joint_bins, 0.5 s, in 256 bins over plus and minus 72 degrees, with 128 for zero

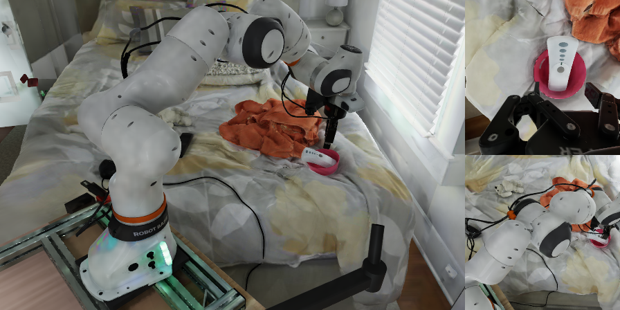R joints 4 54 -5 -76 13 131 48, 746 22 119, 2 11 -99, 83 55 8, 72. Camera -284 -615 825, 56 62 -55, 74 -67 0

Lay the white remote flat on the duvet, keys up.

129 131 130 125 130 136 129 209
